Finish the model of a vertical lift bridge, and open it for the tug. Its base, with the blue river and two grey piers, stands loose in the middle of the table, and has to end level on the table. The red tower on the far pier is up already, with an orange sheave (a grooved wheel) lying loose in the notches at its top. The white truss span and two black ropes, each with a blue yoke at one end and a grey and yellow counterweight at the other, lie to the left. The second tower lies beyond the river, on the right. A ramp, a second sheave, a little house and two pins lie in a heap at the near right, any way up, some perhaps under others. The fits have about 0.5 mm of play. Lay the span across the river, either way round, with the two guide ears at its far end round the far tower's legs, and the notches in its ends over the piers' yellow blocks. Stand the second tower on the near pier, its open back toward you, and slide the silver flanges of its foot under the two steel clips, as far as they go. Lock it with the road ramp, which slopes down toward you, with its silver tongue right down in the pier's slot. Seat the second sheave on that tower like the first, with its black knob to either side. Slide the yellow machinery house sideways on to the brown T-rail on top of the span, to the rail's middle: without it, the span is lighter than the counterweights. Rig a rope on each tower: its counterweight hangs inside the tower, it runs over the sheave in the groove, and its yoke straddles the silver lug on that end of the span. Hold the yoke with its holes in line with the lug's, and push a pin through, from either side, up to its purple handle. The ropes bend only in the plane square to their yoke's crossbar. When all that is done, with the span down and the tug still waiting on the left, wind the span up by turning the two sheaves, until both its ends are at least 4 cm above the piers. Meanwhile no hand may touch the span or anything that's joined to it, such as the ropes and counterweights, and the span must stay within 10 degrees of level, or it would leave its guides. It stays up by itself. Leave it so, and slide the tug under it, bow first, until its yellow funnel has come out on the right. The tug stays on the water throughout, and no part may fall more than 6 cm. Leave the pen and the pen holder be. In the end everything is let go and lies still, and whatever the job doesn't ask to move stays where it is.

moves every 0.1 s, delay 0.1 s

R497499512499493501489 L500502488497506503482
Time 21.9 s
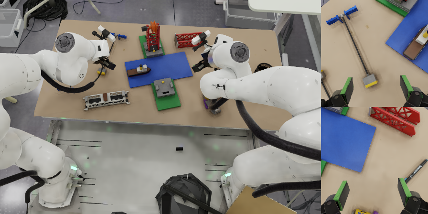C564 R553735426483584551582484555082e598626302 L443738428519588544582511443082e391626308

R495498523499486503489 L500505477494512506482
R493498532498482505493 L500504470492514507484
R493497531498482504500 L500503471493514506494
R491496529498482504500 L500505471493514506500
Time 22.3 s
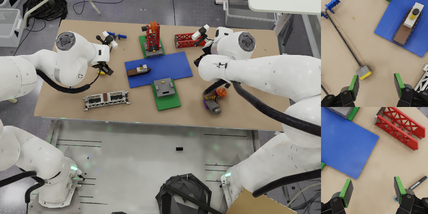C564 R552735435471584545570487570072e600626311 L443740419518592534570512430064e388627305

R493497530498483504500 L500505471493514506500
R493503530499483504500 L499505470492514507500
R493505530499483504500 L500504470493514507500
R492506531499483504500 L500504470493514507500
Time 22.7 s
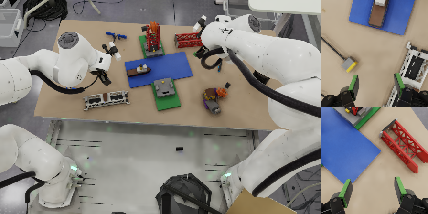C564 R549735446457584534551492586072e594629322 L443743407514597520552510415064e385627300

R493506531498483504500 L500505470493513507500
R493507530498483504500 L499505470493513507500
R494508530498482504500 L499505470493514507500
R493510531499483504500 L499504474493514507500
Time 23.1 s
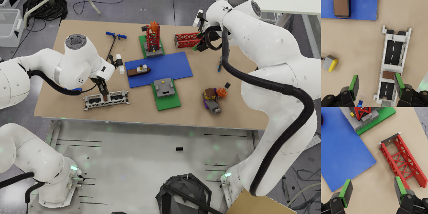C564 R547738457446582519528496596072e583635336 L443745394507599508533505406064e383628298

R493513531499483505500 L499503478493514507500
R493514528499484504500 L500501490496508504500
R494512524498487503500 L500500498
R494508520499490503500
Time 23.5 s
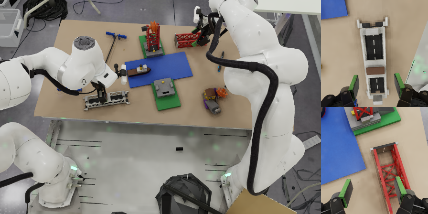C564 R544744468439579504505498600072e578647353 L443746387500600500519500402064e382628298

R496503511500494502500
R498503509500495502500
R497502508500495501500
R497504510499495501500
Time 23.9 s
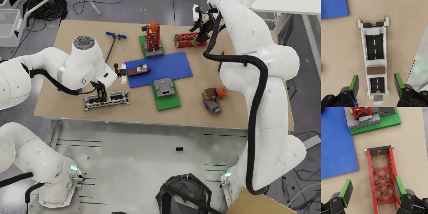C564 R543746473437578498496499600072e578654361 L443746387500600500519500402064e382628298

R499505509499495501500
R499502507500496501500
R499502507500496501500
R498503506500496501500
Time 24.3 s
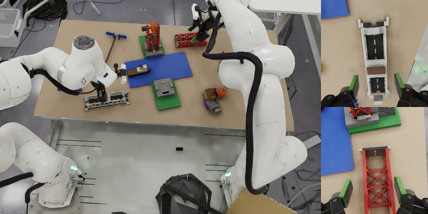C564 R542748476437577494489499599072e579660366 L442746387500600500519500402064e382628298

R499503506499496501500
R500501504
hold
hold
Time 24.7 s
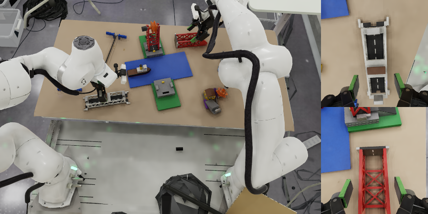C564 R542750478436576491485500599072e580664369 L442746387500600500519500402064e382628298

hold
hold
hold
hold
hold
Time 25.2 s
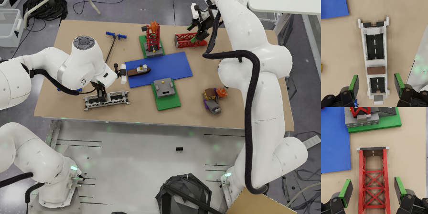C564 R542749478436576491485500599072e579664369 L442746387500600500519500402064e382628299

hold
R494507499 L501510500
R489513499 L501518500
R489514499 L501519500
R492511500 L501513500
R494507500 L500509500
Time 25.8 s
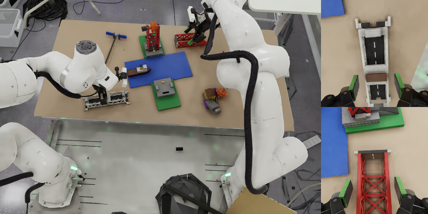C564 R538754477437577490485500599072e578665369 L443752387500600500519500402064e385627302

R494507500 L500510500
R494508500 L501509500
R495506500 L501507500500500501500
R496504500 L500505500
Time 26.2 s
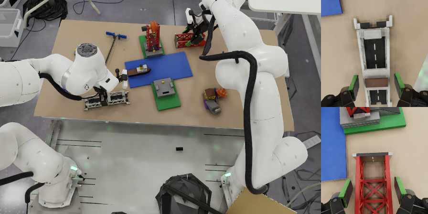C564 R536756477437577490485500599072e577666370 L443756387500600500519500402064e386627304

R496505500 L501506500
R495506500 L501506500
R496505500 L500505500
R498502501 L501502500
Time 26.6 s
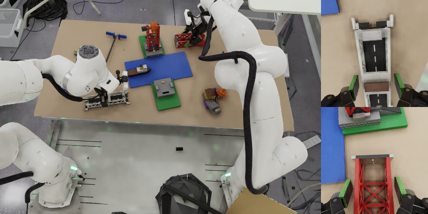C564 R535758476437577490485500599072e577666370 L443759387499600500518500402064e388627306

L501500500
R500500501501500501460 L500499499500499500460
R500500501501500501460 L500500499500499500460
R500500500500501500460 L500500499500500500460
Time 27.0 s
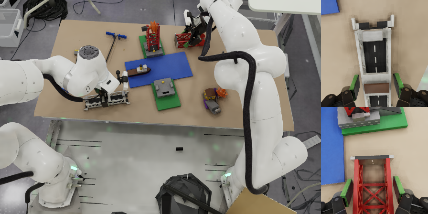C564 R535758477436577491485500599064e577666370 L443759387499600500519500402057e388626306

R500500500500500500460 L500499500500500500460
R500500500500500500460 L500499500500500500460
R500500500500500500460 L500499500500500500460
R500500500500500500460 L500500500500500500460
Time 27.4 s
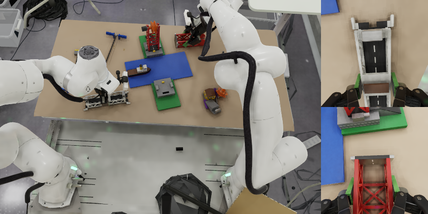C564 R535758477436576491486500599057e577666370 L443759387499600500519500402049e388627306

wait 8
L502484501
L503467502500502500490
L512458508499509500490
L521464513499516500490
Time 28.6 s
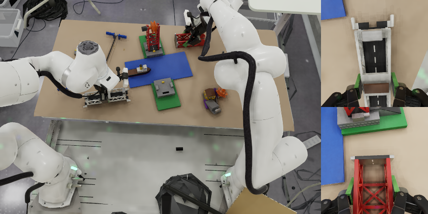C564 R534758477436576491486500599057e576666370 L444750388499600501516501401049e386627304

L529474519499518500490
L529475520499518500490
L526473519499518500490
L526472519498518500490
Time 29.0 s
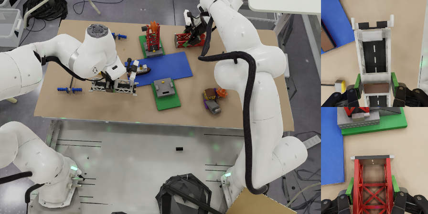C564 R534758477436576491486500599057e576666370 L455738396499600501489501401049e388627307

L527478519498518500490
L527483520499518500490
L516493512499510500490
L516497511499510500490
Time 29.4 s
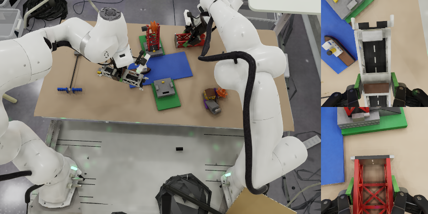C564 R534758477436576491486500599057e576666370 L465730403499600500465500406049e394626314

L520498515499516499490
L529498520500519499490
L529500521499518500490
L527500519499518500490
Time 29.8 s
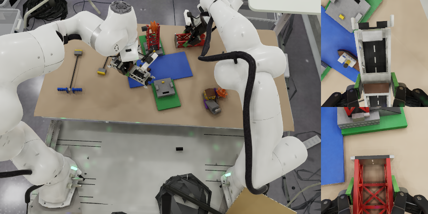C564 R534758477436576491486500599057e576666370 L474729409499600500444500417049e400627321

L527500520499518500490
L527507520499518500490
L527513519499518500490
L526519518500517500490
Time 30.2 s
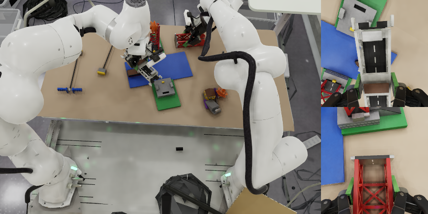C564 R534758477436576491486500599057e576666370 L485731417499600500424499435049e410631330

L525520518500516499490
L517515513500511499490
L516514513499511500490
L516514512500512500490
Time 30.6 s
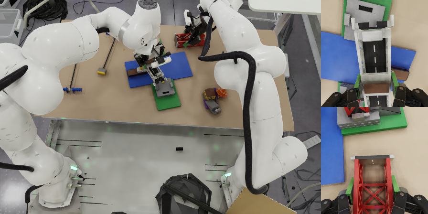C564 R534758477436576491486500599057e576666370 L493739423500600500412500452049e418635338

L518516513500511500490
L511510509500506500490
L507505507500505500490
L507505505500506500490
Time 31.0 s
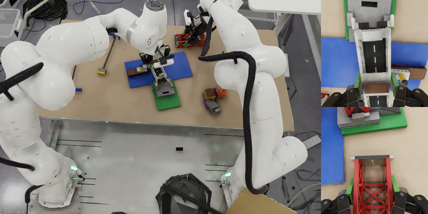C564 R534758477436576491486500599057e576666370 L499744427500600500407500464049e423640343

L508509506500506500490
L507508507500504500490
L505504505500504500490
L505503504500504500490
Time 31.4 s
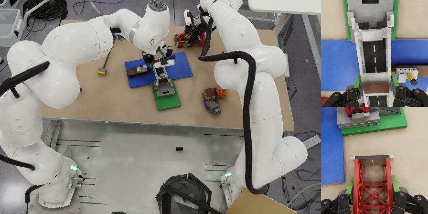C564 R534758477436576491486500599057e576666370 L502746429500600500404500471049e425642345

L505505504500503501490
L505505505500503501490
L504504504500503500490
L502502502
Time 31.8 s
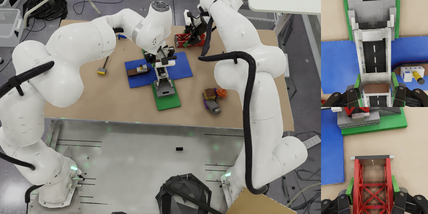C564 R534758477436576491486500599057e576666370 L504748430499600499403499475049e427643347

hold
hold
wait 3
L504502502500496500490
L507504504500492500490
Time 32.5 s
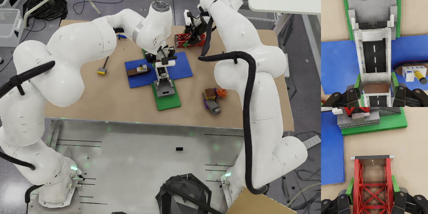C564 R534758477436576491486500599057e576666370 L504748431500600499403500475049e427644348

L506504505501494501490
L501503505
L496500504500501501490
L495500503
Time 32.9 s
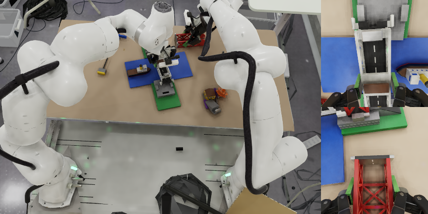C564 R534758477436576491486500599057e576666370 L506750432500600500405500469049e429645349

L495501503500504500490
L495502503500505500490
L496504504500503500490
L499505503
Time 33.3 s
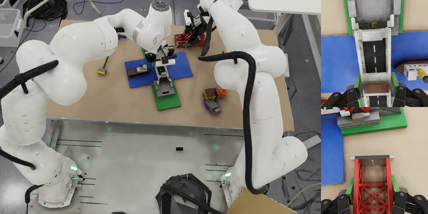C564 R534758477436576491486500599057e576666370 L503750434500600499403499474049e428646349

L500506502
L500505501
L499503501501502500490
L497503500501503500490
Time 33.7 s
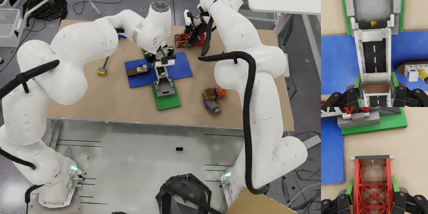C564 R534758477436576491486500599057e576666370 L503752434500600499403499475049e428646350

L498504501
L500503501500499500490
L500503501
L500503501
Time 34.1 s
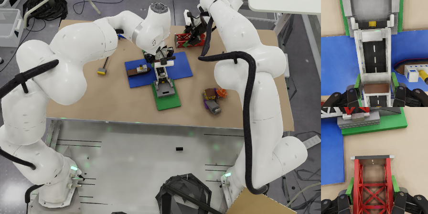C564 R534758477436576491486500599057e576666370 L503753434500600500403500476050e428646350

L500503501
L500502501
L500502501
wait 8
R500485498 L500502501500500500514
R499470496501499499490 L500502501500500500512
R500471495 L500502501500500501512
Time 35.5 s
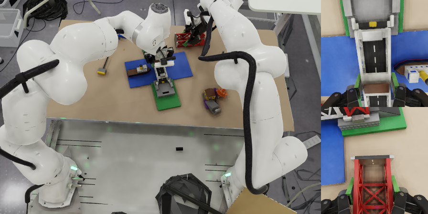C564 R534755477436576491485499599057e576665368 L503753434500600500403500475052e428646350

R497478478506495495490 L500488500500500500506
R495485464511491492490 L501473499
R492479457512490491490 L497463498
R494478461511491493490 L496465498
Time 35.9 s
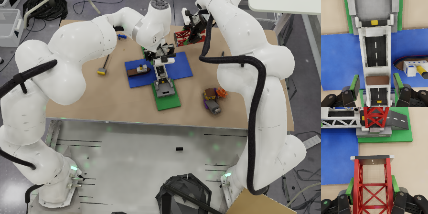C564 R532745468442582494476490596057e576654359 L503747434500600500403500475061e427645349

R501490472508493494490 L496472499499499500500
R499492472508493494490 L486476499497495497466
R494486469509492493490 L477479499494491495466
R495485470509493494490 L474482498494492494468
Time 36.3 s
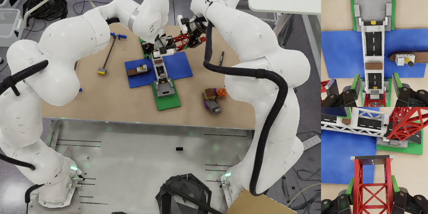C564 R530738456450587498463481591057e577641345 L500736435503600497405502470054e423642347

R497487470509493494490 L476483497494493494478
R498487469509492493490 L476485496494491494487
R497487470509493493490 L474486498494492494500
R495487470510492494490 L473484499494492493500
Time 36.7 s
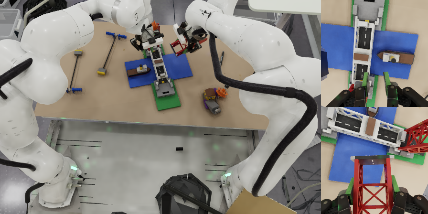C564 R528732444458591504451474583057e583633332 L489729435512599490410506457027e416637344

R497489470511491493490 L474484498493490493500
R496492475508493494490 L476487499494492494500
R495493476509493494490 L475492504494492494500
R497496478511491493490 L475496508493490493500
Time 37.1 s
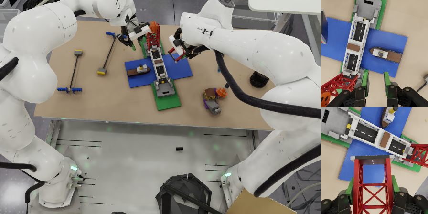C564 R526728433465593511440468573057e591628321 L479723436522596484417510445027e410635342

R496497480509493494490 L477498509494492494500
R496497480508494495490 L478499511495493494500
R498498485509492493490 L481502513494491494500
R495499483509492494490 L477504515494492494500
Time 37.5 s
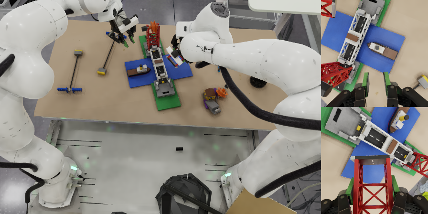C564 R524727426471594519429466562057e596627315 L469723440533592480426511433027e407635344

R495497481509493494490 L476504516494493494500
R497497483511492494490 L479502516494491493500
R496498482510493494490 L479503516495492494500
R496499482509493495490 L477505517495493494500
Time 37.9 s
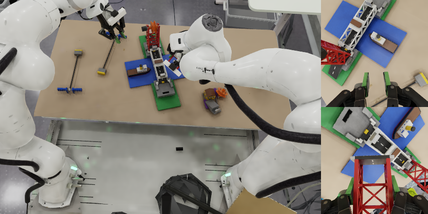C564 R522726419477593529420465549057e600626309 L459725448543587477437511423027e404637350

R498497485509492494490 L482507519494492494500
R496498483509492494490 L479509522494492494500
R496500483509493494490 L479513523495493494500
R496501487510493494490 L485512523496494495500
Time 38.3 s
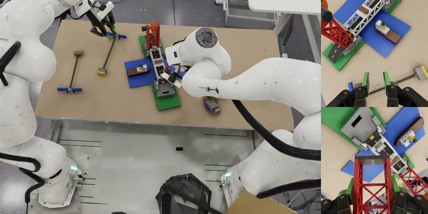C564 R520726412481591537413467535057e603626304 L449729456553582476448509415027e402642357

R495502487510492494490 L485516525496494495500
R498501491506495497490 L491509516497496497500
R498502493506495497490 L490508515497496496500
R497504493508493495490 L489508518497495496500
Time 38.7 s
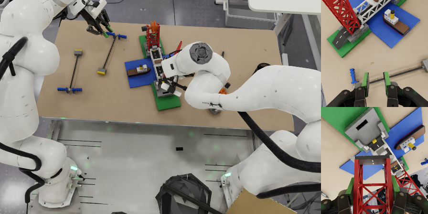C564 R519726408483588544408470524057e603626301 L443734465559577477455508411027e400649366

R494508489510492494490 L481517526495494495500
R497504493506495497490 L489511517497497497500
R498504496506495497490 L494507516497497497500
R497507495508493495490 L491507519497494496500
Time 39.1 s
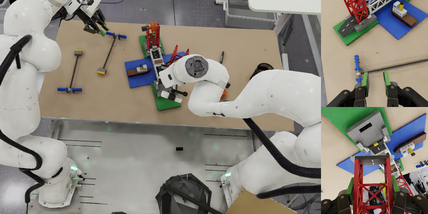C564 R517729406485585551404474514057e601626299 L438740473564573478462505408027e397657374

R495512492510492495490 L481517526496493495500
R496508495506495497490 L487512516497497496500
R496506497506495497490 L494506515497497497500
R495506496507493495490 L492506518497495497500
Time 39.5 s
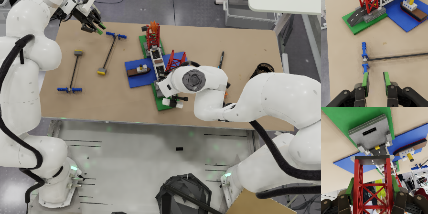C564 R516732404485580558402480503057e599626298 L432745481570569479470502405027e393667381

R495510494508493496490 L485514522497495496500
R497508496505495497490 L488512517497496496500
R495508495507493496490 L498501509
R494511493509492494490 L503497502
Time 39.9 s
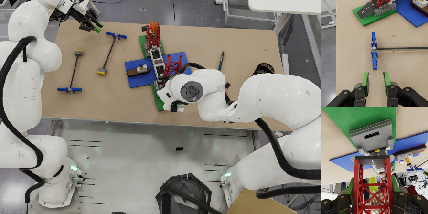C564 R515735403485576563401486493057e596626299 L427750488574565482476500403027e389676385

R494512494509492495490 L502497498
R496506497505496497490
R496503498504496498490
R497505496505495497490
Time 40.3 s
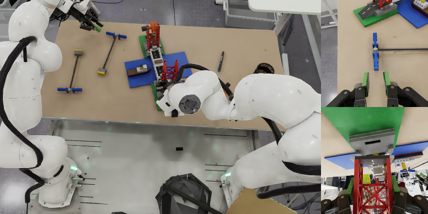C564 R513738401484570569401493484057e593626300 L428750488574565482477500403027e389676385

R497508495505495497490
R497507496505495497490
R496506496505495497490
R497505496504496497490
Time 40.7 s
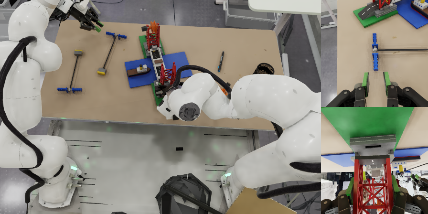C564 R512741400483566573402499478057e592626301 L428749488574565482476500403027e389676385

R498504497
R498501497
R499500498
R499501498
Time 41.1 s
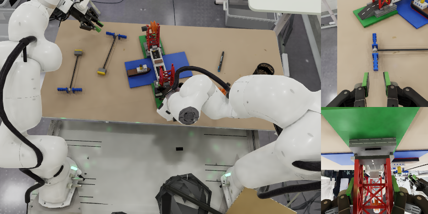C564 R512742400482565574403501476057e591626301 L428749488574565482476500403027e389676385

R499501498
R499501498
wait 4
R500505500500503500490
R501511500500507500490
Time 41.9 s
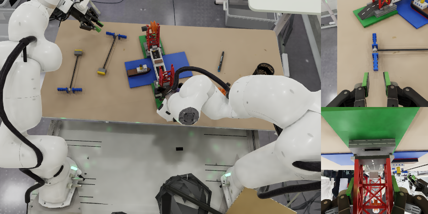C564 R512742399482565574403501476057e591626302 L428749488574565482476500403027e389676385

R500513500500505500490
R498510500
R502505504
R501502506
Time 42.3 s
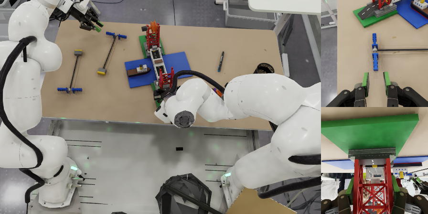C564 R512746399486565575402501481057e589627304 L428749488574565482476500403027e389676385

R500501506
R499501506
R499501504
R498501503
